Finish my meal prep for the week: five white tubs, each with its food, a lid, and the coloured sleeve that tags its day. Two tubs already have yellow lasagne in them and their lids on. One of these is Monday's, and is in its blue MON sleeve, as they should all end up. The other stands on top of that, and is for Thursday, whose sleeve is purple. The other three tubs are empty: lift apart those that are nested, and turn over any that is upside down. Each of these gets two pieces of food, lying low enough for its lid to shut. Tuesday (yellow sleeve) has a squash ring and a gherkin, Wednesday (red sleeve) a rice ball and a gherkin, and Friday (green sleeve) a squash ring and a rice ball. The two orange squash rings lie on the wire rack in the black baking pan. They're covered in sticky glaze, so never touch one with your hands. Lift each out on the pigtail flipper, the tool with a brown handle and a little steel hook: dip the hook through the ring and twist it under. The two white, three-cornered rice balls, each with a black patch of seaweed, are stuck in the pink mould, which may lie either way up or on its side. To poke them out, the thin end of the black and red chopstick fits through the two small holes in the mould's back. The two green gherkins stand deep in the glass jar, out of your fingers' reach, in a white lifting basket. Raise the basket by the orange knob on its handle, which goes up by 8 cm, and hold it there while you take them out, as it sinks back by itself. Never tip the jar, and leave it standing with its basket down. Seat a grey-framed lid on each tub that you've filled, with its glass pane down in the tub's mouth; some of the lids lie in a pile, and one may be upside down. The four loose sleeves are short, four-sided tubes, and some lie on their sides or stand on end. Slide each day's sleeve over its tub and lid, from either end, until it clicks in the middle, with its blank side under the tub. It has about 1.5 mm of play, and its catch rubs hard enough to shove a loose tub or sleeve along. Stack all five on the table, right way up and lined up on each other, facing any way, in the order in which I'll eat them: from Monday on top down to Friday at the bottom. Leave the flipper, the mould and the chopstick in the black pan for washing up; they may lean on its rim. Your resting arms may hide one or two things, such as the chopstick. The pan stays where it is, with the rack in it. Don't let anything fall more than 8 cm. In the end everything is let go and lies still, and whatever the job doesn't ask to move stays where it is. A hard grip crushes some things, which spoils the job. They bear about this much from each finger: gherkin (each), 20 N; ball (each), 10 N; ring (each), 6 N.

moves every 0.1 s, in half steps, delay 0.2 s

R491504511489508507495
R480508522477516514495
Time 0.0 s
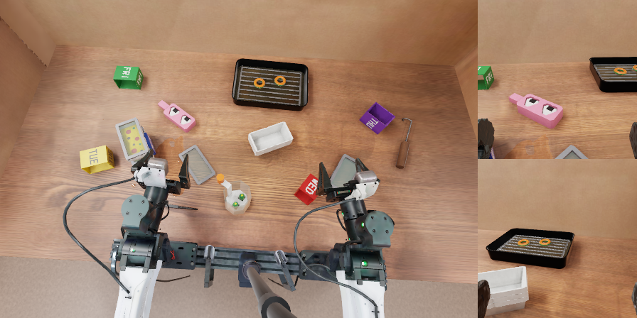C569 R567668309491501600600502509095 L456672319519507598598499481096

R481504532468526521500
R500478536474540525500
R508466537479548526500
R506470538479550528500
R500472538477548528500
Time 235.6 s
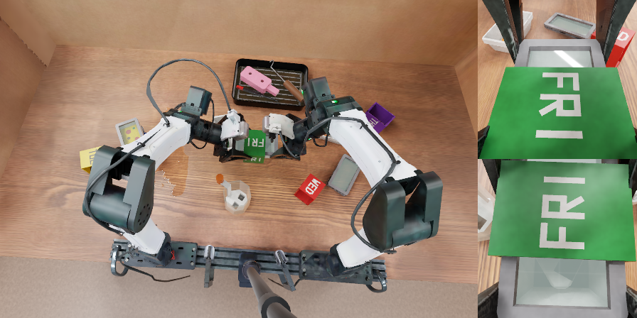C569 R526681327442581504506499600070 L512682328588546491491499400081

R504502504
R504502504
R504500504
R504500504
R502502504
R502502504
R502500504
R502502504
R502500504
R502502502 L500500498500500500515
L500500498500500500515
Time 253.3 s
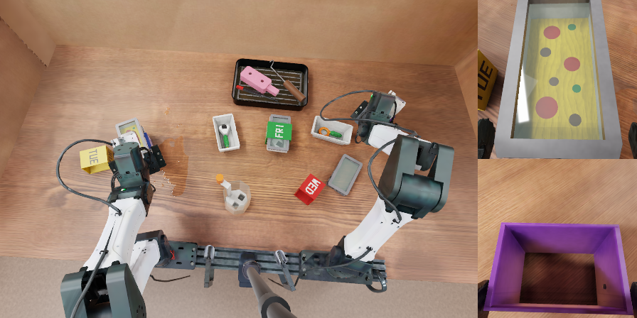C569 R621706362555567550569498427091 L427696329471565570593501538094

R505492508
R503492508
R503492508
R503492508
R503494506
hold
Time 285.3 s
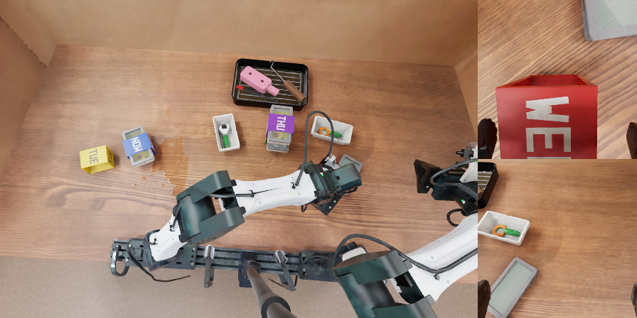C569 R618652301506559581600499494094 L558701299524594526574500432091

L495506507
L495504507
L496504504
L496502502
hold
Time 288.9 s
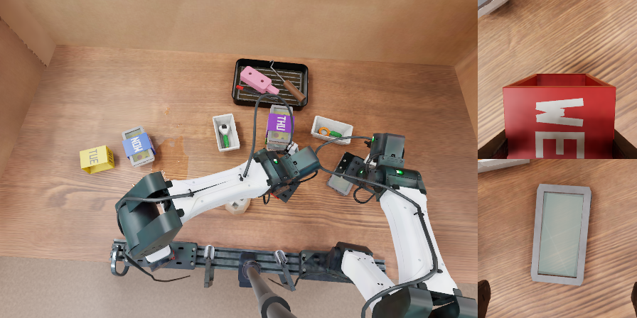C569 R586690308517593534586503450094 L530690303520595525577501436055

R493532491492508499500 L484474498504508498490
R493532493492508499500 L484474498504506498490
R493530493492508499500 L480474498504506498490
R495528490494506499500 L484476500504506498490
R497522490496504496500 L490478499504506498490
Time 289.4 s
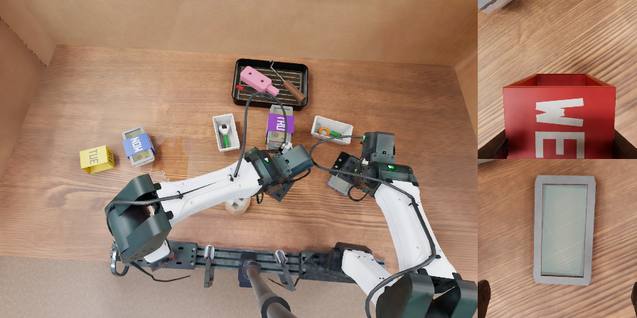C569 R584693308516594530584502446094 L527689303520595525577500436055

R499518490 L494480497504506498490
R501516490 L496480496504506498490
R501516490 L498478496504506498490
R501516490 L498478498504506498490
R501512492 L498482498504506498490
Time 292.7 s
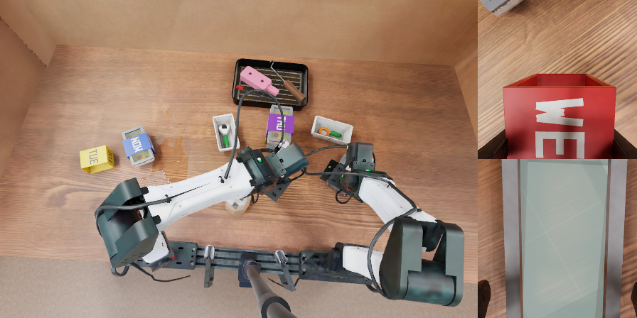C569 R586714310519594527583499445094 L525687303522594526575501434055

hold
hold
R500500500500500502460
R500498500500500502460
R500498500500500500460
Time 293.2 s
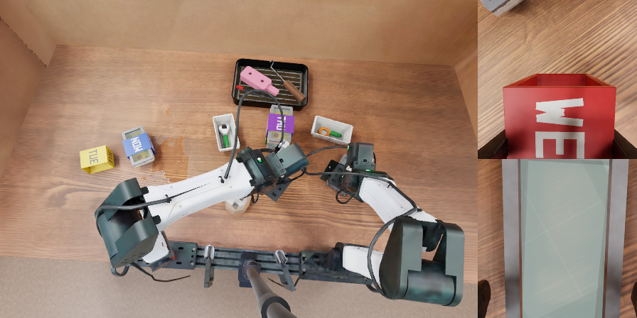C569 R585714310518594527584500445072 L525687303522594526575501434055

R500498500500500500460
R500498500500500500460
R500498502500500500460
L498470500504496498490
L494440501508492497490
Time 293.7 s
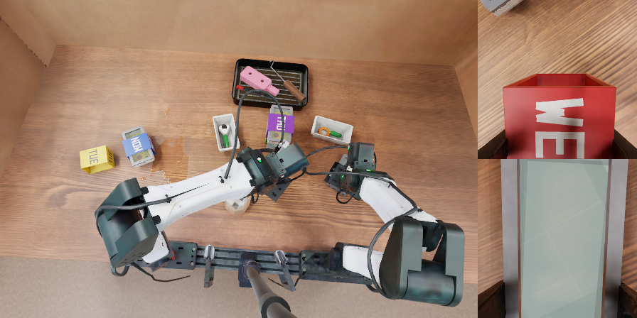C569 R586714310518594527584500445069 L525687303522594526575501434055

L498410504511488491490
R500490504 L505392512519486486490
R501482506 L501394510519484488490
R501476510 L497400510519484490490
R501478512 L501432512515486492490
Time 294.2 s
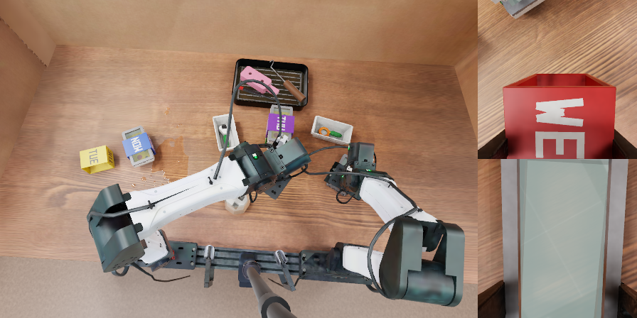C569 R585714309518595526584499445069 L523673303522593530578501438055

R498434516506494499490 L485420514519484492490
R494392519506488499490 L467402513520480494490
R493370531514484497490 L447404517523480492490
R492374541518482496490 L440416524525480485490
R489390529512482497490 L426442523521480492490
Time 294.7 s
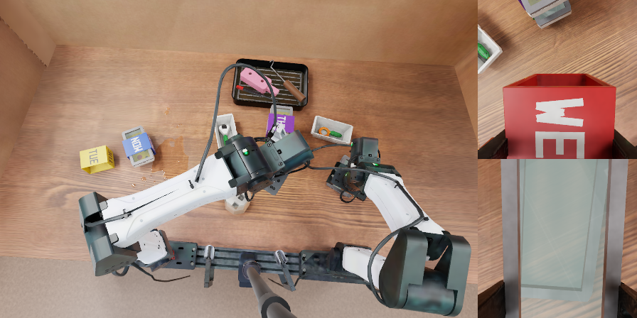C569 R585703308516596522586498448069 L518657303522589539583504445055

R479400526508480497490 L416472524518480496490
R469400529510480497490 L408498525516480502490
R463398532512480497490 L406512523515482505490
R449414535512480499490 L410512523516484502490
R435432537510482499490 L410510523516486502490
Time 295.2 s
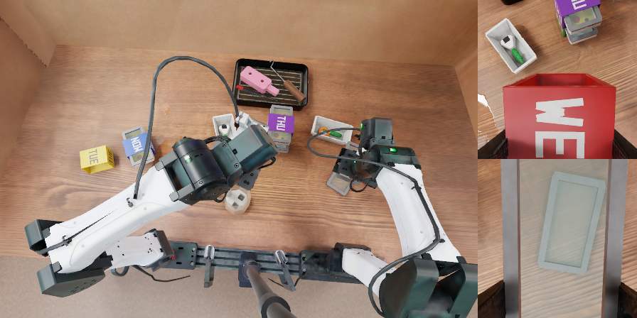C569 R581685310514596523591497458069 L501648305524583551590501455055

R425448536508482499490 L410510521517488504490
R450468527506492499490 L441512518513492507490
R450478527506496497490 L443514516511494509490
R441482530504496498490 L436518521511492509490
R423482536504492498490 L418516520511490507490
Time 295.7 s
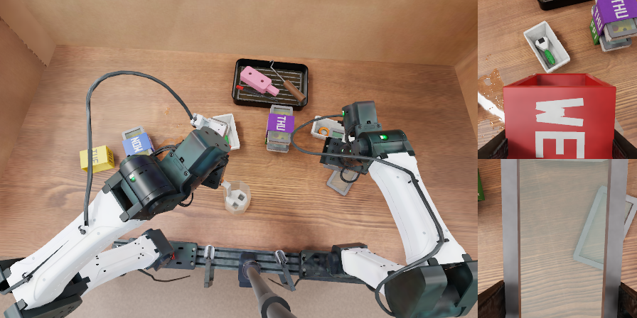C569 R568677315510596527596498471069 L486647308522577560593501464055

R450482527506498497490 L445512512509496505490
R450484527506498497490 L451514509507500505490
R443482530506496495490 L445520514507498505490
R423484536506490497490 L427520515507496505490
R448486525506496497490 L455516509505502506490
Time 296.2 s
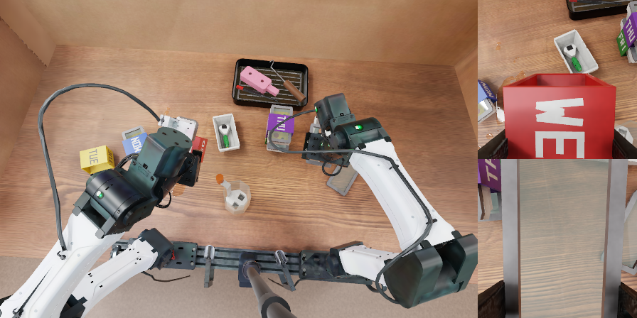C569 R555676320507596526598498480069 L470647311516571568597502475055

R450484527506496497490 L461518508502506504490
R441482532506494497490 L453520511504506502490
R421484536506490497490 L435524515504502502490
R444486526506494497490 L467520509502510502490
R446486525506496497490 L477532510504514502490
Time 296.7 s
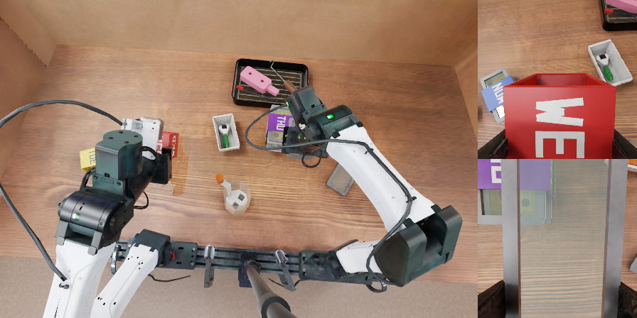C569 R541676325505597525599498489069 L452647313507566575599503488055

R439484530506494497490 L467544513506512499490
R419484536506490497490 L449552511506504497490
R415488533506488497490 L469566511508508497490
R417488532506488497490 L489580511510510495490
R417486534506488497490 L499592506507508493490
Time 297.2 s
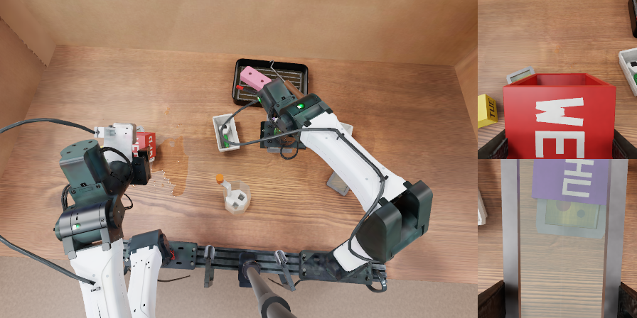C569 R527676330503597525600497497069 L440653314502560580600503496055

R444486526506494499490 L502568504503506494490
R442490526506494499490 L506538503500508496490
R434490527506492499490 L509516505500508498490
R415494533506488499490 L507512505500508498490
R418516526504486498490 L505512506500506498490
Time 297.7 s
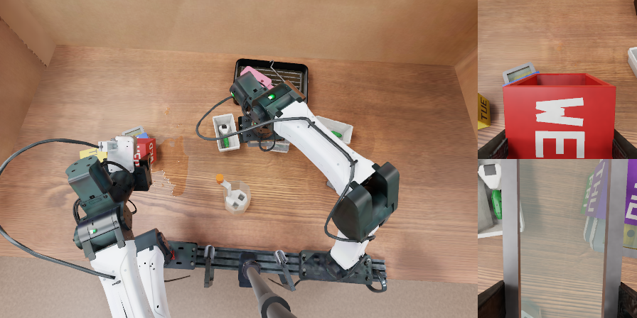C569 R513675335501597525600497505069 L439663314504557582600501494055

R426532525504486498490 L505514506
R436538522504486498490 L504514504
R452524519504488500490 L502510502
R465522514506490501490 L500504502
R473520513506490503490 L500504502
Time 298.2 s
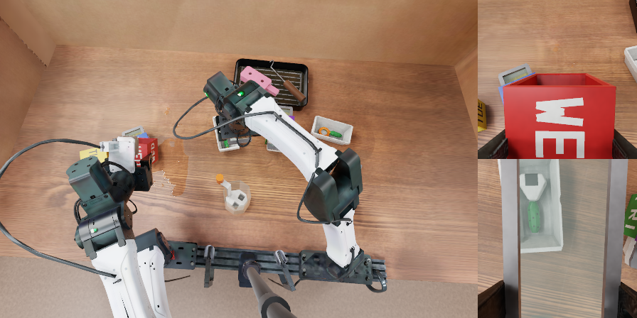C569 R501683339502597523599495514069 L440664315507557582600500492055

R479528506504490502490
R485538495500490496490
R489542491497492494490
R487536491498492496490
R489534493498494496490
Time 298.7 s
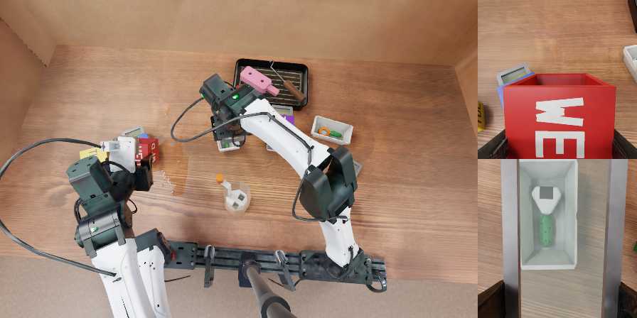C569 R498687341498596526598497517069 L440664315507557582600500491055

R489532493498494496490
R489532493498494496490
R489532493498494496490
R489528491498494498490
R491522491
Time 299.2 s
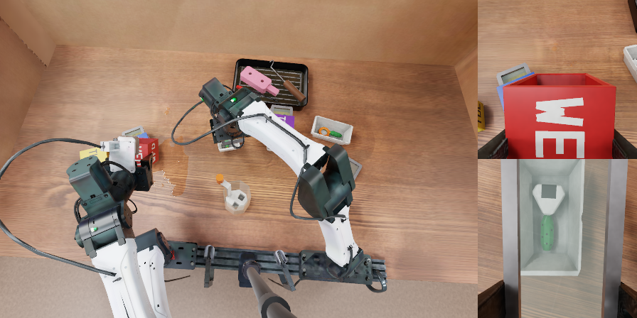C569 R497690342498597526598497519069 L440664315507557582600500491055

R491518491
R491514491
R491512493
R491512493
R493510493
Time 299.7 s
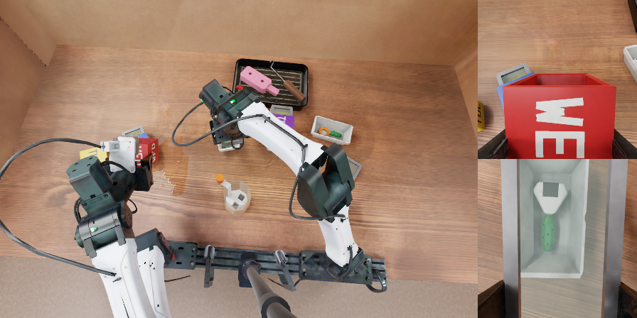C569 R497691342498597525598497520069 L440664315507557582600500491055

R498510496
R500506498
hold
hold
hold
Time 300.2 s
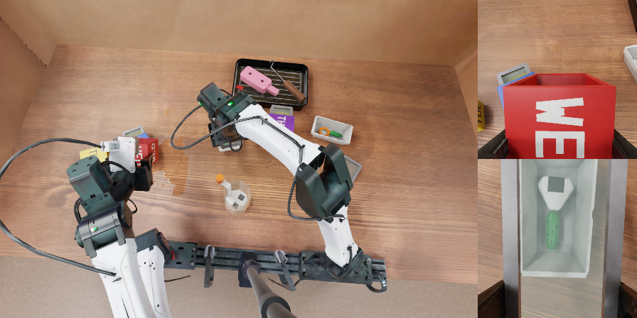C569 R496693340498597525598496522069 L440664315507557582600500492055

R498520502500502498509
R498536504
R500542502
R504536504
R503524512
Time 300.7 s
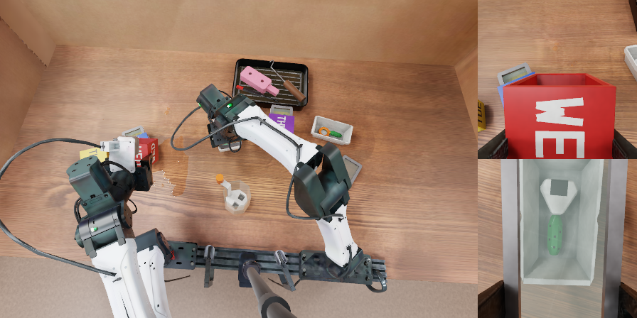C569 R495697341498597524598496522070 L439664315507557582600500492055

R502516516500504500500
R504512516
R502508518
R498500522
R496494522
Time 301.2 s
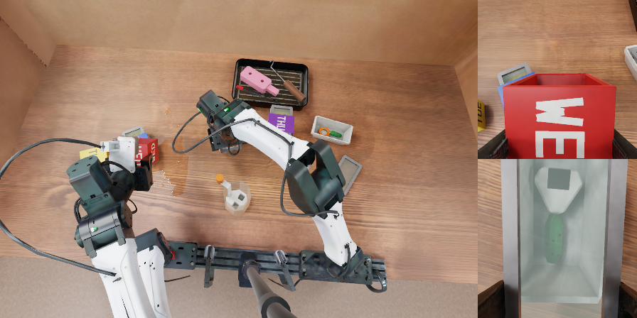C569 R495703341500598522597495522070 L439664315507557582600500492055

R494496525
R493496527
R494494525
R498490520
R500488520
